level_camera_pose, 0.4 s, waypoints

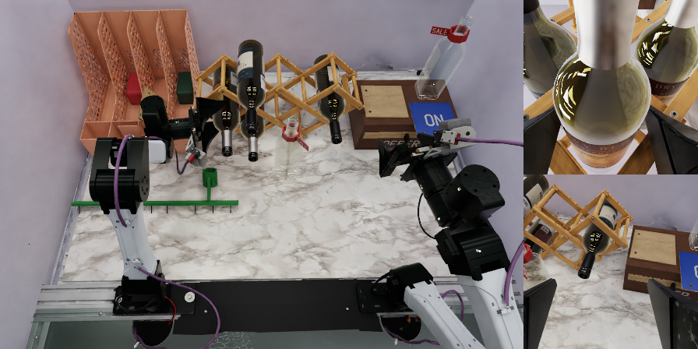R 288 601 418, -22 0 97, 97 0 22, 86. L -105 785 630, 99 3 14, -2 100 -2, 76. Camera 941, 0 87 49, 100 0 0
R572650354478500597597500522086 L474696407599503514498600498076

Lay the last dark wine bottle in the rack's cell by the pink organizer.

L474696407599503513498600498035
